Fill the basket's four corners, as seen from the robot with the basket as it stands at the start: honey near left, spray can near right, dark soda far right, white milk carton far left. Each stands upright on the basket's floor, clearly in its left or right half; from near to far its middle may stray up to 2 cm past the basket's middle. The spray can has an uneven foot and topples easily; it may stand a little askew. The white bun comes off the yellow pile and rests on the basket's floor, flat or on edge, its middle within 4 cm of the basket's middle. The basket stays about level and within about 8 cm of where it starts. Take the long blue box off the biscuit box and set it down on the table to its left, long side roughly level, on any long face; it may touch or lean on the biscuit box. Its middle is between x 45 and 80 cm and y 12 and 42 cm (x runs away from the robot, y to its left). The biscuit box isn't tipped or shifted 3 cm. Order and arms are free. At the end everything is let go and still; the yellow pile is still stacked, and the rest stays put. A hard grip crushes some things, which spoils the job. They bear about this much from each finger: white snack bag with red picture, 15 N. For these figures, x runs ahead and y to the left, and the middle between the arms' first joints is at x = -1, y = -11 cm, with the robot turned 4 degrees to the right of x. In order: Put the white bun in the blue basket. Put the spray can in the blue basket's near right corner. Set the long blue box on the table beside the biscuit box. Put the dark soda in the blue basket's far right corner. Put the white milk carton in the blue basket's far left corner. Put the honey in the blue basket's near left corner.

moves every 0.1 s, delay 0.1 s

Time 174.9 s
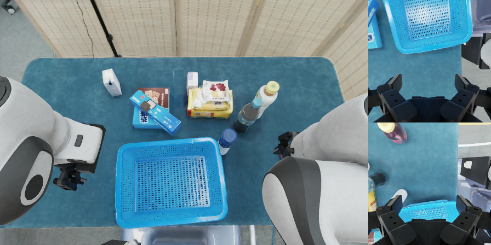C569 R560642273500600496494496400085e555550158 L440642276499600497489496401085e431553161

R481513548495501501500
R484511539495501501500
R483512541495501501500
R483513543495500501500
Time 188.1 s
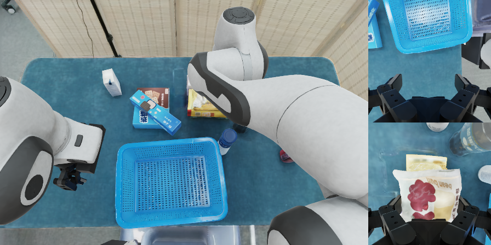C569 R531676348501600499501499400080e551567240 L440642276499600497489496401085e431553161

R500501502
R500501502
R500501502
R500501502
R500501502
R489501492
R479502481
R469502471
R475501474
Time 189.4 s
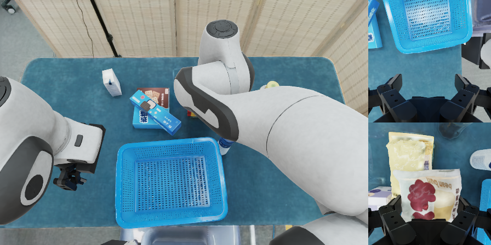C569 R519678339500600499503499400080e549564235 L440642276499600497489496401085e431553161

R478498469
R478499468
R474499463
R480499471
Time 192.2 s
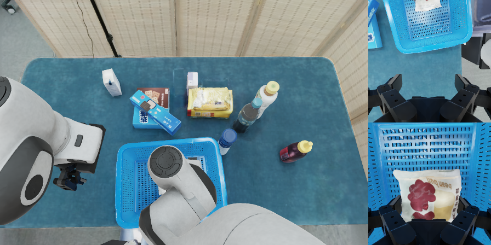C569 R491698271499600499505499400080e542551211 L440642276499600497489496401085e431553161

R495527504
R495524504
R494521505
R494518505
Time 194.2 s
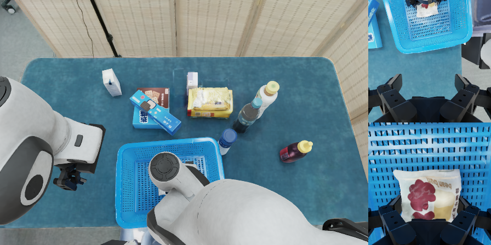C569 R489712272500600500505500400080e536559223 L440642276499600497489496401085e431553161

R501498499
R501498499
R501498499
R501498499
R501498499
R501498499
R501498499500499500505 L506508511500503500500
R501498499500499500505 L513515523500506500500
R501498499 L519522533500509500500
L517520529500508500500
R501499499 L519522533499509500500
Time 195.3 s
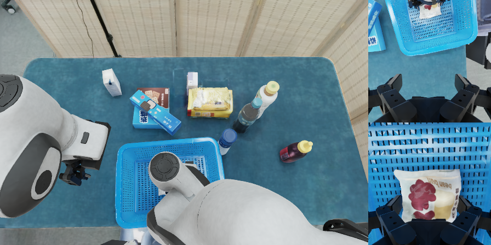C569 R489712272500600500505500400085e536558223 L442644279499600498486498401085e430552164

R501500498 L520523537499510500500
R501500498 L523525541499511499500
R501500498 L518520533499509499500
R501498499 L519522535499509499500
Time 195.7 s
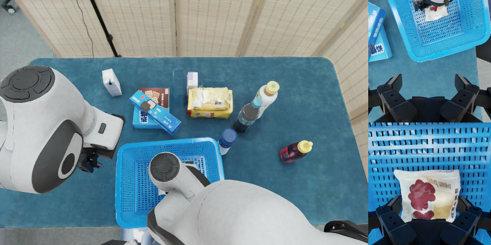C569 R489712272500600500505500400085e536558223 L447649287499600498478498402085e431548176

R501495500 L521523537500510499500
R501492500 L524525542500511499500
R501493500 L520520533499509500500
R501482500 L520522535499509500500
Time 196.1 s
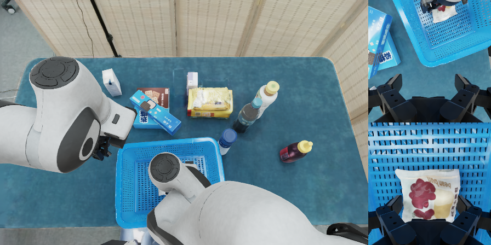C569 R489711272499600500506500400085e536558222 L451655296499600499470499405085e433546188

R501472499 L521523538500510500500
R501462499 L522526542500511499500
R502468499 L517521533500509500500
R504463499 L518523535500509500500
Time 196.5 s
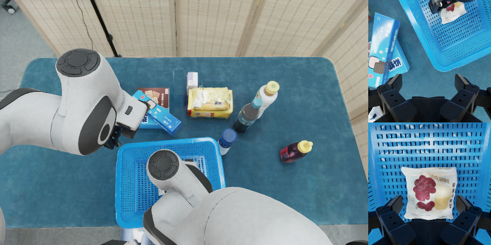C569 R489704272499600500506500400085e539555217 L457661305499600499462498408085e435546201

R506460499499502499500 L519524537500510500500
R507455499 L522526542501511500500
R505463499 L518522535500509500500
R508461502 L518524536500510500500
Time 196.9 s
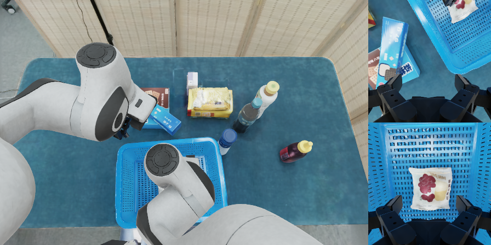C569 R490695273500600500506500400085e542551209 L461666312500600499456499410085e437547211

R512461504499502500500 L519525538500510500500
R515458506 L521527543501512500500
R512467505 L517522536501509501500
R515467509 L518524537501510501500
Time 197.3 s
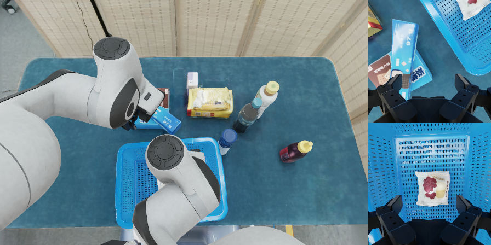C569 R494682274501600501504501400085e546547199 L467672322501600499448499415085e440550223

R519468513499502501500 L519525539501510501500
R524466517499502501500 L522527543501512500500
R518473515499502502500 L517523536501509500500
R520476517498502502500 L512518526501507500500
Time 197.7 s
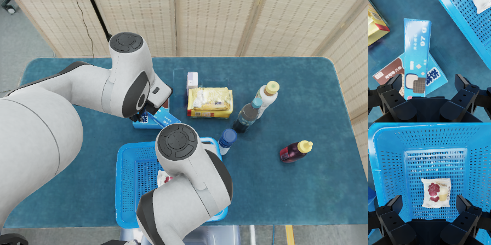C569 R500673278502600502503502400085e549546192 L472678330500600499441499419085e442554232

R523479519498502502500 L506512517501504501500
R528479523498502502500 L503506511501503501500
R521483520498502502500 L502503509501503501500
R523485521498502501500 L502502507
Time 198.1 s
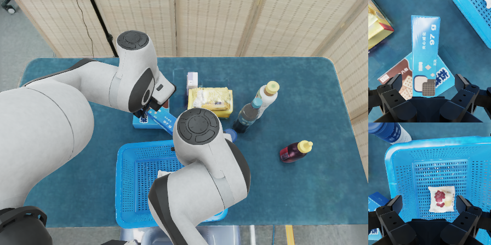C569 R507668282501600502502502400085e551546189 L474681334501600498439499421085e443557237

R525487522 L502503505
R530487526 L502503503
R524489522 L501503502
R527491524498501501500
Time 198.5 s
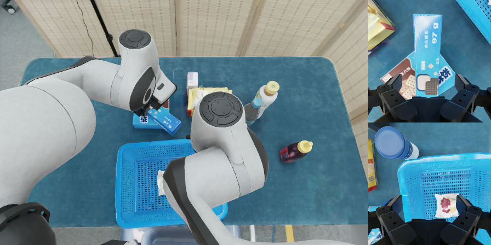C569 R516664288501600502501502400085e553546189 L474681335500600499437499422085e443558238

R529492526
R531493528
R526495526
R523500524498501500500
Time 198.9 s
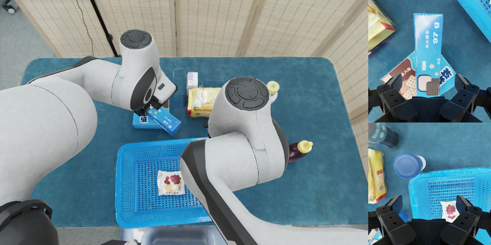C569 R526661294500600502500502400085e554546190 L474682336500600499437499423085e443558239

R518504522
R516507520
R514507519
R512506518
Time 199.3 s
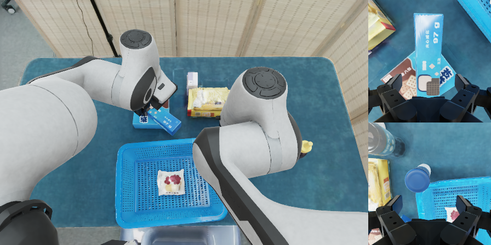C569 R532661298499600502499502400085e555546192 L474682336500600499437499423085e443558239

R509505517
R508505516
R508505515
R508505515
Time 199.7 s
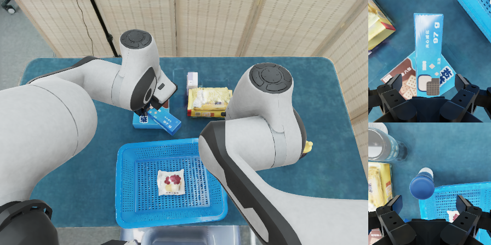C569 R535662300499600501499501400085e555546195 L474682336500600499437499423085e443558239

R508504515499501499500
R505504513
R503503512
R501503510
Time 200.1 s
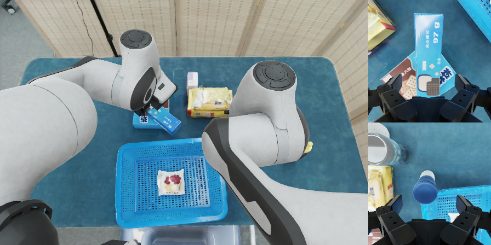C569 R537662302500600501498501400085e555546196 L474682336500600499437499423085e443558239

R500503510
R500503509
R500503509
R500503508
R500503506
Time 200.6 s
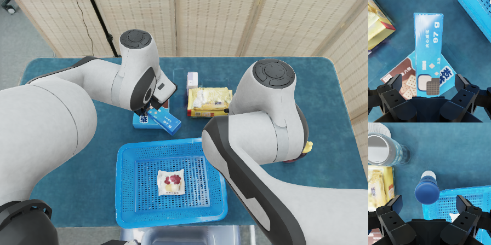C569 R538662303500600501499501400085e555546197 L474681336500600499437499423085e443558239

R500502503
hold
R499499499
R499498498
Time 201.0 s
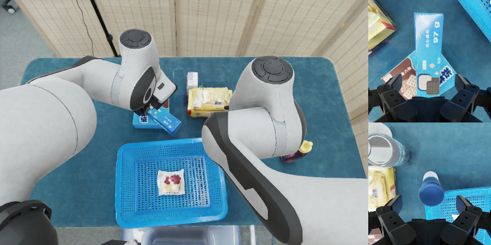C569 R538663305500600500498500400085e555547200 L474681336500600499437499422085e443558239

R499498498
R499498498
R500498498
R500498498
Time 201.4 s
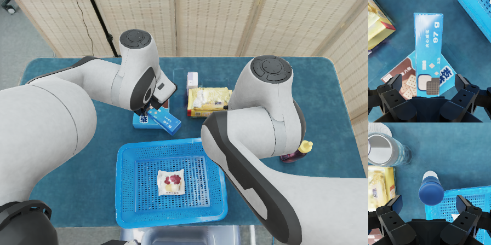C569 R538663305500600500498500400085e555547200 L474681336500600499437499422085e443558239

R501498498
R501498498
R500498498
R500499498
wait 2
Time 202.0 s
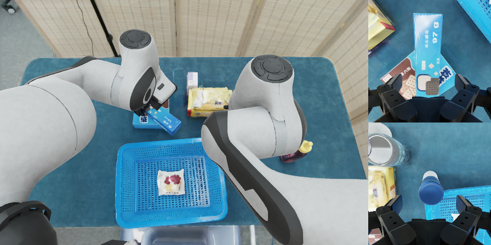C569 R538663305500600500498500400085e555547199 L474681336500600499437499422085e443558239

R500501498
R500501498
R500509498500500500491
R499517498500500500491
R499525499500500501493
R499532502
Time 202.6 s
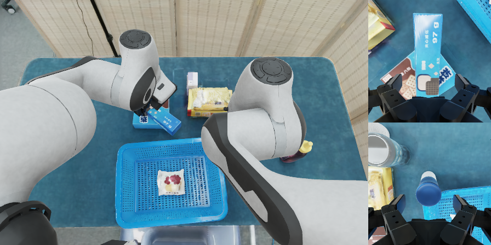C569 R538664303501600499498499400075e555547200 L474681336500600499437499422085e443558238

R499535505
R498536506
R498532507
R498529508
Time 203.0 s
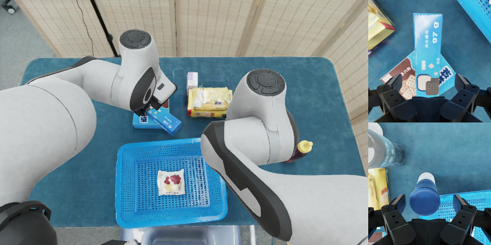C569 R538672302500600499498499400075e554548203 L474681336500600499437499422085e443558238

R499522508
R499517508
R499511508
R499508507
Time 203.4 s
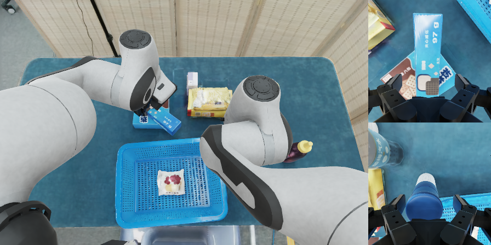C569 R538678302500600498498498400075e554548207 L474681336500600499437499422085e443558238

R499506507502500500460
R499506507502500500460
R499506507502500500460
R499506507502500500460
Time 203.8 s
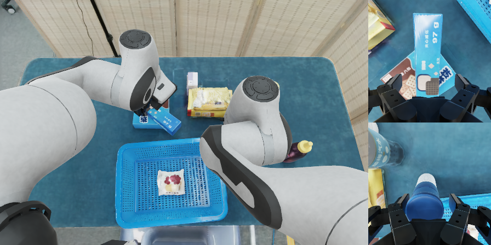C569 R538678303500600499498499400063e554549207 L474681336500600499437499422085e443558238

R499506505501500500460
R499505503500500500460
R499505502500500500460
R499505502500500500460
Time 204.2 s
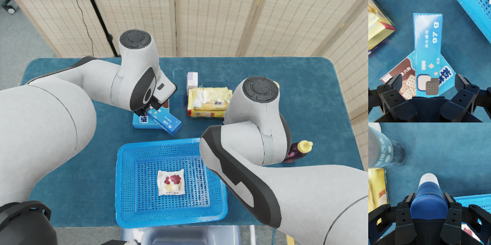C569 R538678304500600500498500400044e554549207 L474681336500600499437499422085e443558238

R499505502
R499505502
R499505502
R499505502
R499486502
R499468502
R499450502
R500433501
R500422499
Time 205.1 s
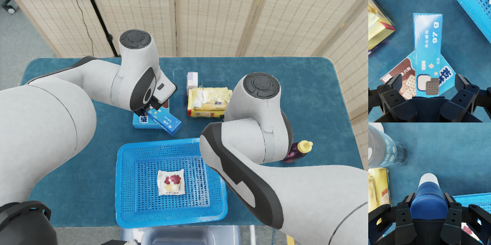C569 R537676304500600500498500400044e554548207 L474681336500600499437499422085e443558238

R500419497
R500439495
R500460494
R499478493
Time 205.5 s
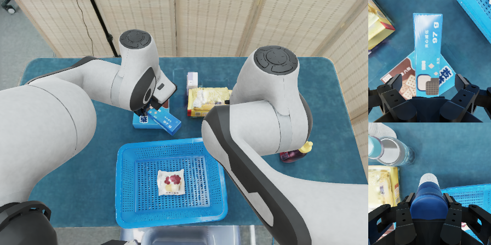C569 R538656306501600501498502400044e555546197 L474681336500600499437499422085e443558238

R499488493
R499491495
R498492498
R498493499
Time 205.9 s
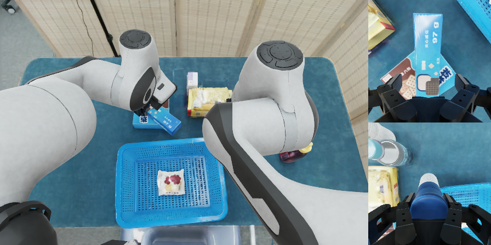C569 R538653304501600500498500400044e555546195 L474681336500600499437499422085e443558238

R498496500
R499498500
hold
hold
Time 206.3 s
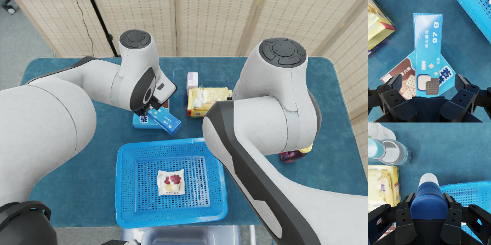C569 R537651304500600500497500400044e555546194 L474681336500600499437499423085e443558238

hold
hold
hold
hold
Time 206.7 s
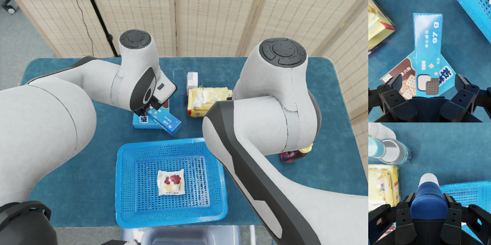C569 R537651304500600500498500400044e555546194 L474681336500600499437499423085e443558238

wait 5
R491491484
R483480467
R477478455
R476478448
R477482446
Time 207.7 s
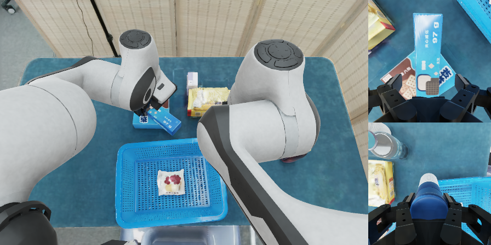C569 R534649300500600498499498400044e555545190 L474681336500600499437499423085e443558238

R485490459
R486494459
R486496459501503500490
R482496454
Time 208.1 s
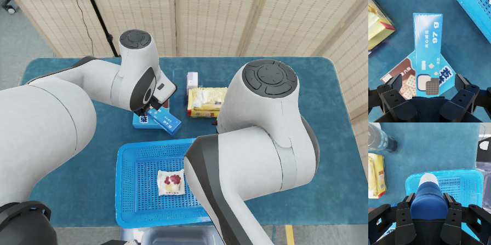C569 R527645286500600499500499400044e556546176 L474681336500600499437499423085e443558238

R486496464
R485500463502502500490
R484504461502502500490
R482508456
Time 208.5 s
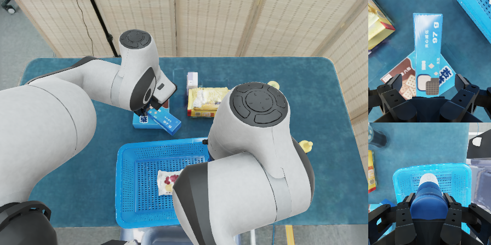C569 R522644276500600498500498400044e557547168 L474681336500600499437499423085e443558238

R483519458502502500490
R486528463502502500490
R489535470503503500490
R493543481503503500490
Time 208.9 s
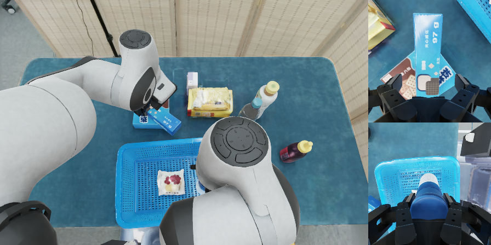C569 R517648266500600497500497400044e558549161 L474681336500600499437499423085e443558238

R496547489503503500490
R498546495503502501490
R497536499502502501490
R496532501
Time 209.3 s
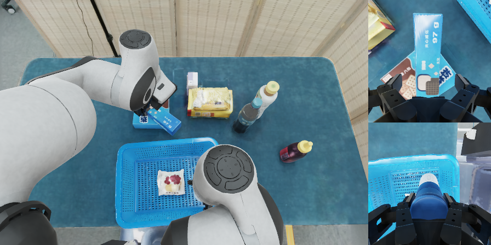C569 R517662261501600498499498400044e558548162 L474681336500600499437499423085e443558238

R495527502
R494525502
R494523502
R495520501
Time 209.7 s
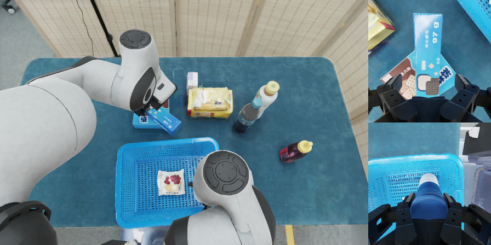C569 R517670261500600498499498400044e556547167 L474681336500600499437499423085e443558238

R495516501
R495514501
R495512502
R496510502
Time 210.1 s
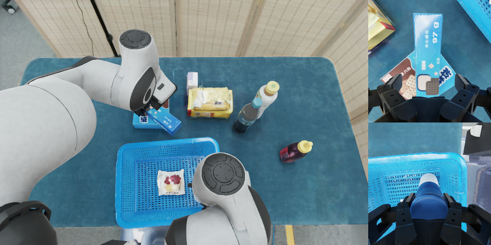C569 R516674261500600498500498400044e555546171 L474681336500600499437499423085e443558238

R496510501
R496509501
R497508501
R497506501
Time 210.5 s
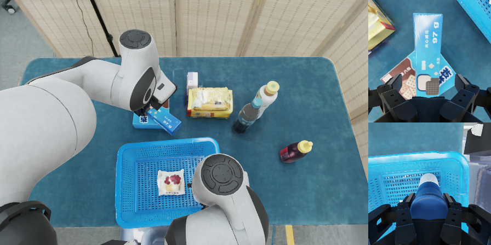C569 R516677261500600498500498400044e554546173 L474681336500600499437499423085e443558238

R497505501
R497504501
R497504501
R497504501
R497504501
R497504501
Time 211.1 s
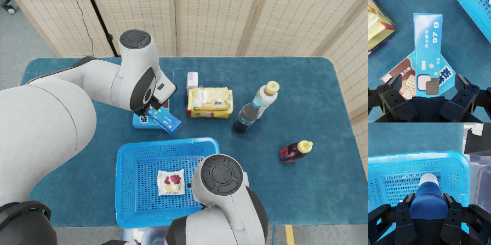C569 R516677261500600498499498400044e554546174 L474681336500600499437499423085e443558238

R497504500
R498504500
R498504500
R498504500
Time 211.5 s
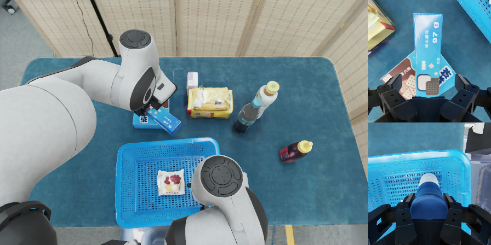C569 R516677261500600499498499400044e554546174 L474681336500600499437499423085e443558239

R499504500
R499504500
R499504499
R499504499
R499504499
R499504499
R499504499
R499504499501500500532 L501514500500500500494
R499504499500500500532 L502528501500501500494
R499504499500500500532 L502533500
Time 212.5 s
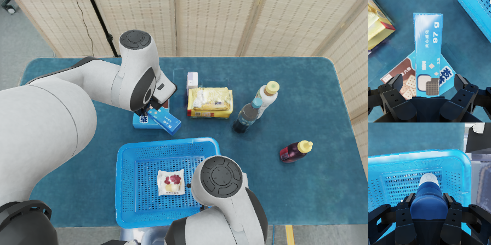C569 R516677261500600500498500400044e554546174 L474682336500600499437499422083e443558239

R500503498500500500525 L501532500
R500494499500500499516 L501526500
R500486500500500499507 L500520501
R501470500 L500515501
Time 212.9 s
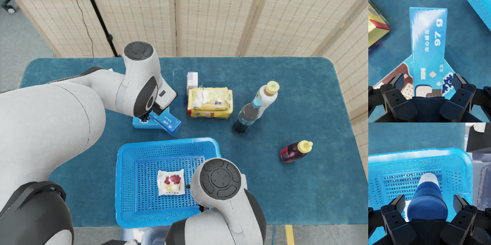C569 R515679261500600500497500400076e554546174 L475692335501600499437499423079e444562244

R501456500 L499512501
R502445500 L499509501
R502443500 L499506501
R504452499 L498503501
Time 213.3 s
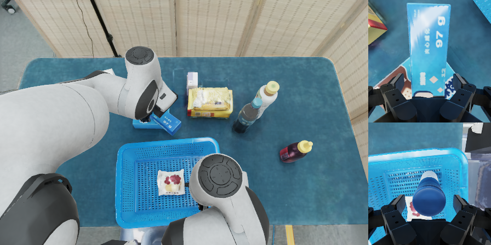C569 R514670262500600500498500400076e556547169 L475696335501600499437500423079e445563246

R504467497 L498501501
R505480496 L498500502
R505488496 L498500502501501501460
R505492496 L498500501501501501460
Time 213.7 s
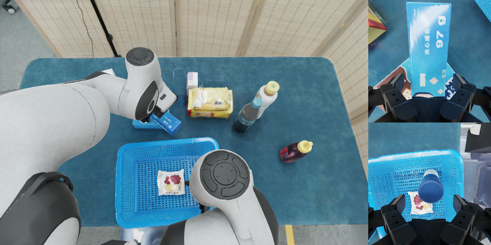C569 R514662262500600502497502400076e558548162 L475696335501600499437500423078e445564246

R504492497 L498500501501501501460
R504492497 L498500500501501501460
R503492498 L498500500501501501460
R503493500 L498501500500501501460
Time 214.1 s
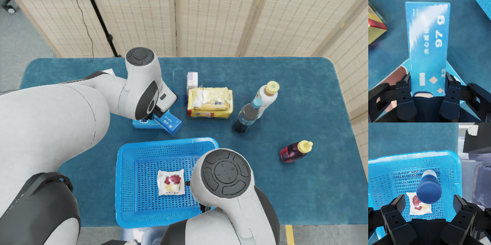C569 R515662261500600500497500400076e558548162 L475696336501600499437500423048e445564246

R502495500 L498501500500500501460
R501498500 L498501500500500501460
L498501500500500501460
L498501500
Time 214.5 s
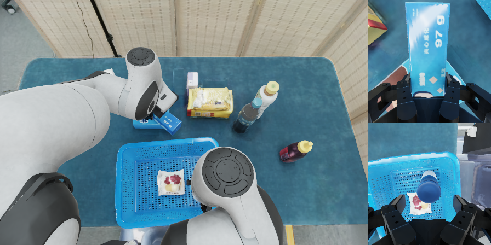C569 R515660261500600500497500400076e559549160 L475696336500600500436500423046e445564246

L498501499
L498501499
L498501499
L498493499
L498487499
L498482499
L499478499
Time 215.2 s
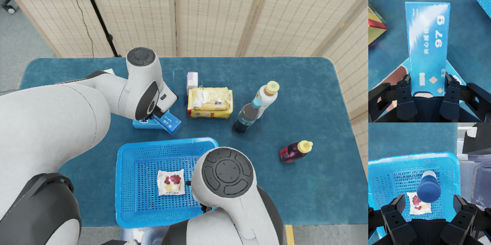C569 R515660261500600500498500400076e559549160 L475696336500600500436500424046e445563246

L500476498
L503474497
L504474496
L504475496
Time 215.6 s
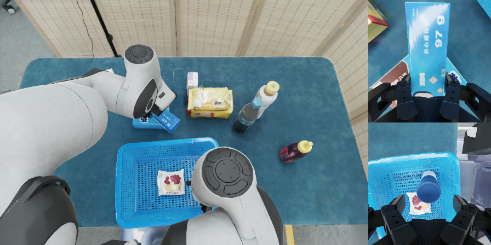C569 R515660261500600500498500400076e559549160 L474693337499600501436500423046e445563245

L504475496
L504478495
L504481495
L505484495
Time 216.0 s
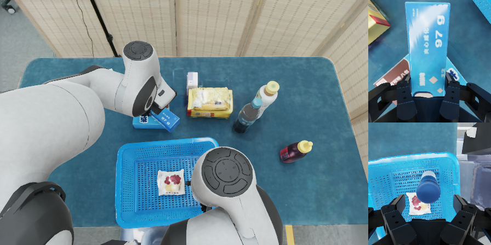C569 R515660261501600500498500400076e559549161 L473690337499600501436500423046e444561243

L505485495
L505486495
L505487496
L505490498
